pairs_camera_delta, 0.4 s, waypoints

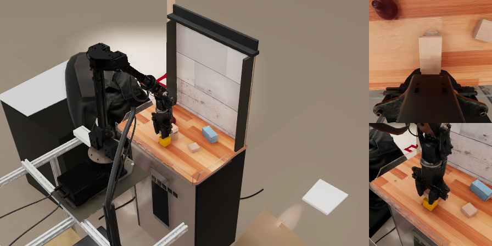R -75 31 1421, -1 77 64, 66 48 -58, 28. Camera 975, 0 -78 -63

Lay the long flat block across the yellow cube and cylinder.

position x=+1 y=+5 z=+4 rotation rx=-0.1 ry=-0.1 rz=-0.6 grip=-11
